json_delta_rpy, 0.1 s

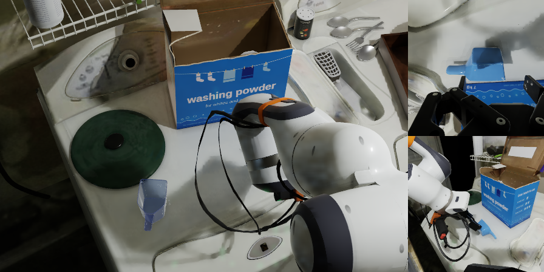R 411 -189 93, 54 -11 -83, 26 97 3, 87. Camera -171 280 1193, 52 -24 -82, -43 -90 0

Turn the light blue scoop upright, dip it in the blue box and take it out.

{"arm": {"position": {"x": 0.8, "y": -0.5, "z": -5.0}, "rotation": {"roll": -0.1, "pitch": -0.1, "yaw": -0.2}}}
